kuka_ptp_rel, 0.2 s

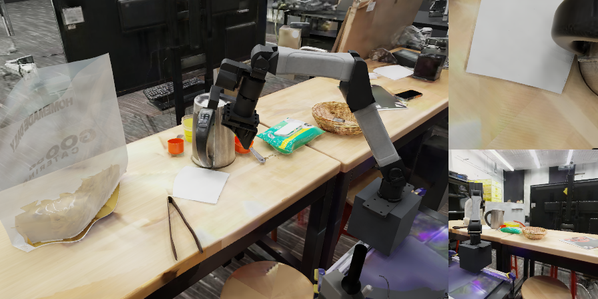R joints 43 122 127 -77 2 -3, 319 288 161, 24 18 -96, 71 -70 4, 30. Camera -287 938 679, 63 -58 -52, -68 -73 0

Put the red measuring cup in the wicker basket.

PTP_REL {A1 -7.27, A2 -0.82, A3 -0.23, A4 -1.41, A5 -0.46, A6 13.08}
GRIP(29.5)
